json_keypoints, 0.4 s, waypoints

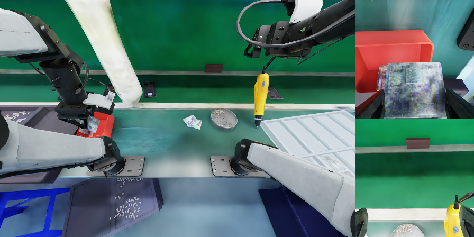R 277 -270 304, 82 3 -57, 2 -100 -2, 98. L 134 336 128, -15 22 -96, -97 -24 10, 64. Camera -87 1 425, 61 0 -80, 0 -100 0
{"right": {"points": [177.7, -272.9, 372.0, 275.5, -210.8, 305.1, 277.6, -329.0, 303.0]}, "left": {"points": [152.0, 309.2, 243.8, 93.2, 325.4, 132.1, 174.7, 345.7, 124.0]}}

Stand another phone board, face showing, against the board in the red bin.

{"right": {"points": [177.7, -272.9, 372.1, 275.5, -210.8, 305.2, 277.6, -328.9, 303.1]}, "left": {"points": [166.7, 334.8, 244.3, 122.8, 371.6, 133.2, 191.7, 386.7, 133.3]}}
